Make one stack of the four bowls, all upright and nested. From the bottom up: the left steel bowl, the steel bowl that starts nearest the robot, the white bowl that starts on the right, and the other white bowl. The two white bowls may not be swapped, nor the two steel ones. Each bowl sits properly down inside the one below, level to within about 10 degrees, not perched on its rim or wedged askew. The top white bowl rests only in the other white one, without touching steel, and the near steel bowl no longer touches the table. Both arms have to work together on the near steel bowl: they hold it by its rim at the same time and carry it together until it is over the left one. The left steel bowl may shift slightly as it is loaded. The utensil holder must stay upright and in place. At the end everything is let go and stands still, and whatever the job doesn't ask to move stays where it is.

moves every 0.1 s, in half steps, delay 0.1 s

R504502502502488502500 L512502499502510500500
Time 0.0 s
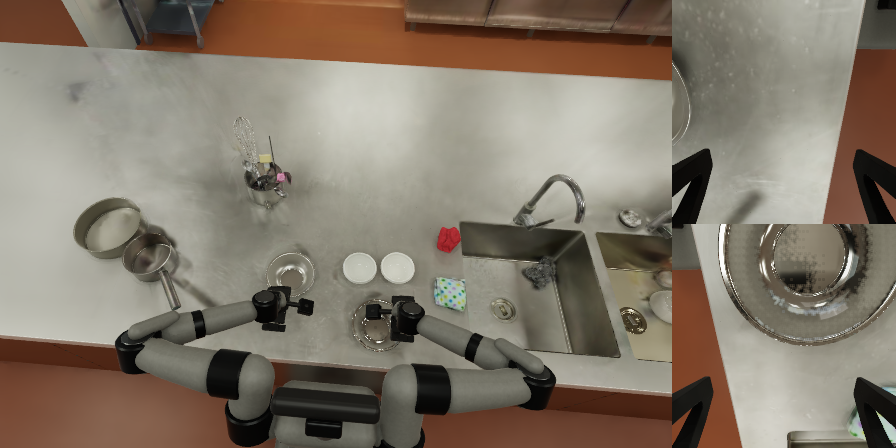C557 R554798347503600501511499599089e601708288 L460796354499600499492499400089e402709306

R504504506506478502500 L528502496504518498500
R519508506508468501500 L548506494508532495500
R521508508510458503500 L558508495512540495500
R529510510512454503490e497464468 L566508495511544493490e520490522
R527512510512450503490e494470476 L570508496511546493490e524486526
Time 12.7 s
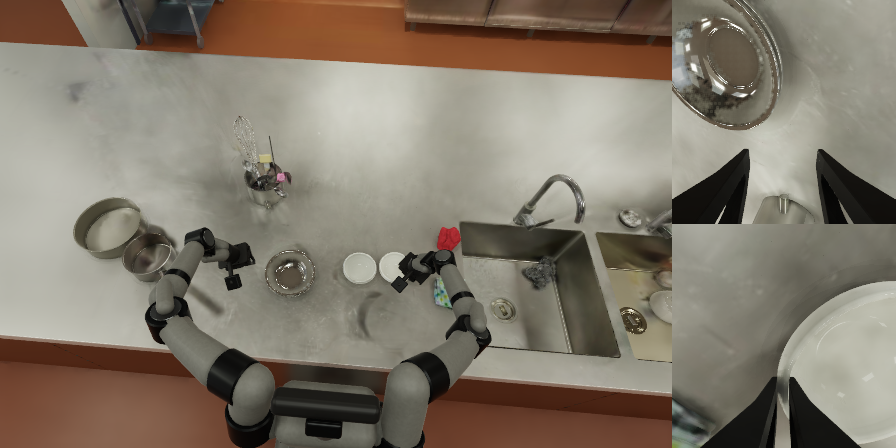C557 R568822397490599506428489569007e584730318 L432795399533593518407535491042e413709322

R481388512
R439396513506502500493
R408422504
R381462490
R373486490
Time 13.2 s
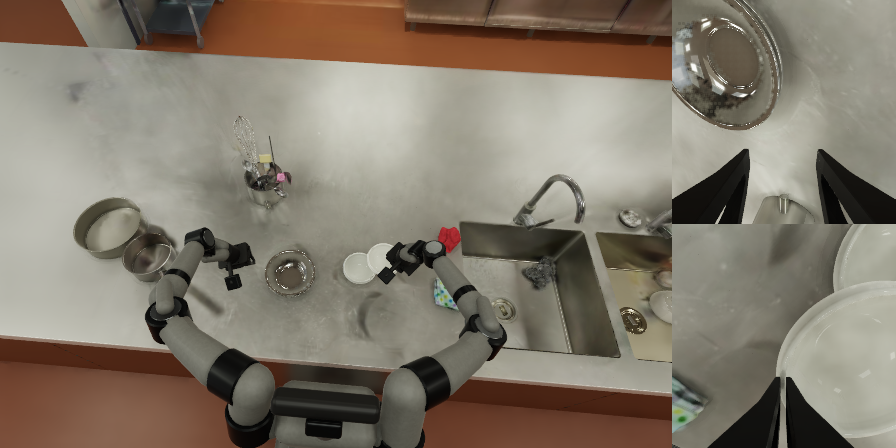C557 R550803397491599509430487570000e586721316 L432795399533593518407535491042e413709322

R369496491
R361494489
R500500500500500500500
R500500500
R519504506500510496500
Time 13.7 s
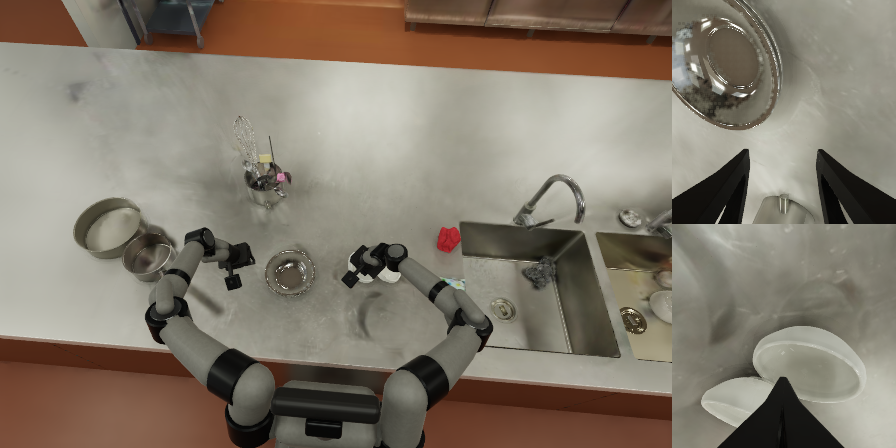C557 R534804396492599509431488572000e581723320 L432795399533593518407535491042e413709322

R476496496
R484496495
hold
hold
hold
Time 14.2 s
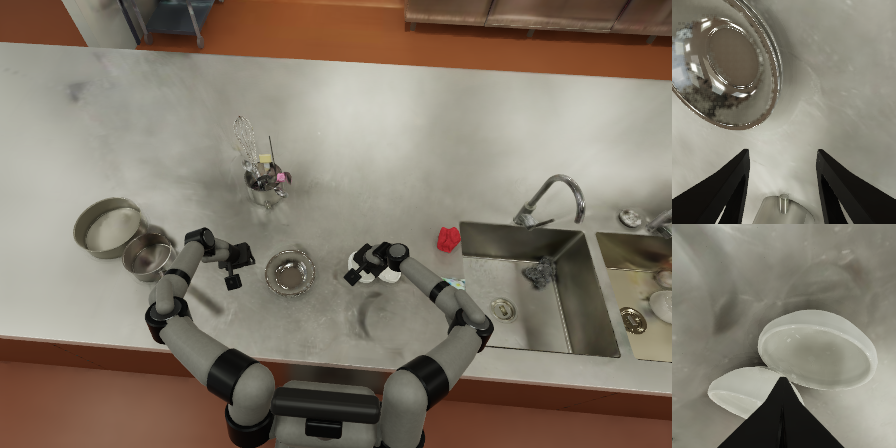C557 R530803396491599509430487570000e582723319 L432795399533593518407535491042e413709322

R518500497497510508514
R534504495493518517509
R558510495490528525519
R570514494489534531512
R580516491489538533521
R579518489487538533515
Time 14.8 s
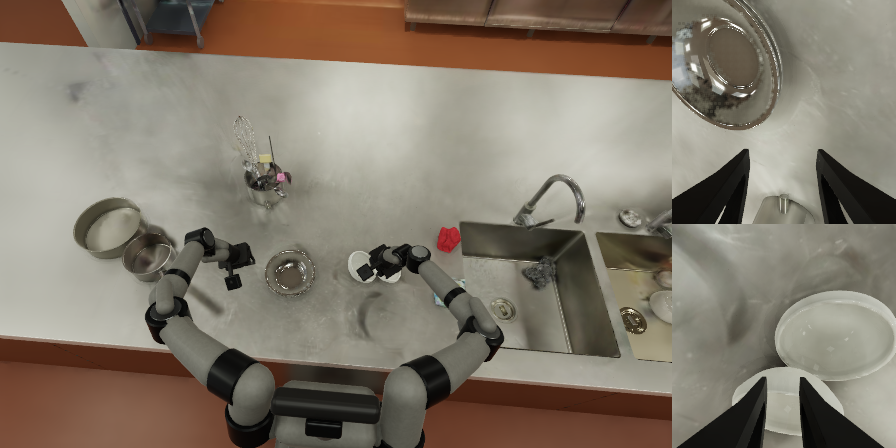C557 R542804395469595505453480586027e588725314 L432795399533593518407535491042e413709322

R573518490487536533515
R572518492487536533508
R567526490487534533500
R563532491489534531500
R535542491492522519500
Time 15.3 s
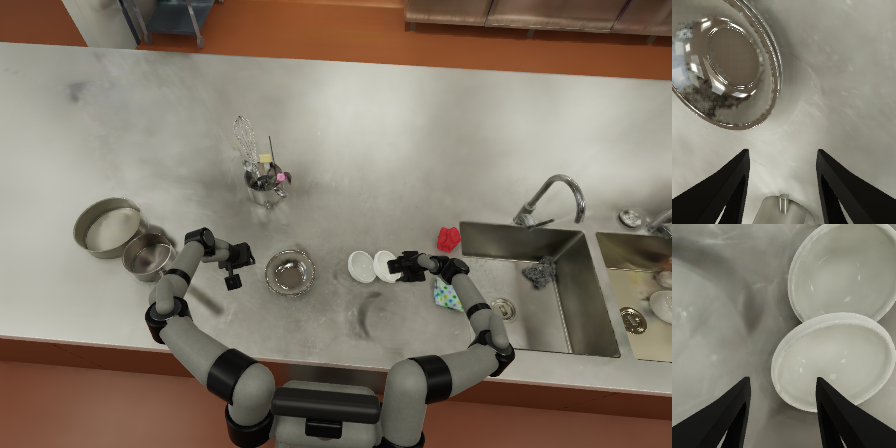C557 R558808394443582509488480597041e593730309 L432795399533593518407535491042e413709322

R508546495495508508500
R492524503
R488506503
hold
hold
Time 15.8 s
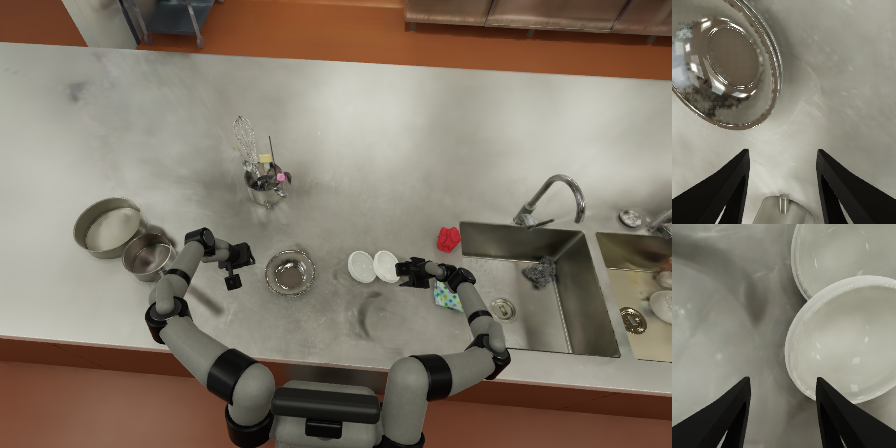C557 R559814393440580510493482598041e592735309 L432795399533593518407535491042e413709322

hold
R493512507
R483526513
R469540511500500502494
R460548507500500502494
R466540505500500502493
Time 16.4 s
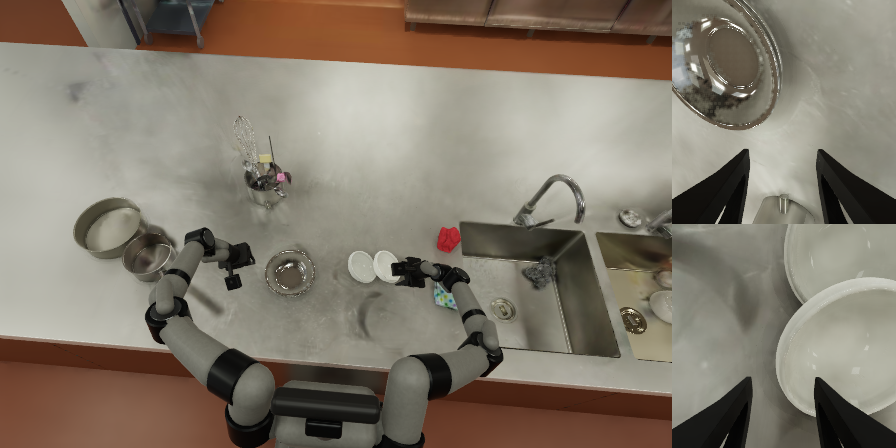C557 R555820395441580510492482598035e589738311 L432795399533593518407535491042e413709322

R474528504
R490514505502502502466
R498506502502502500468
R502502500500502500484
R502500502500500500492
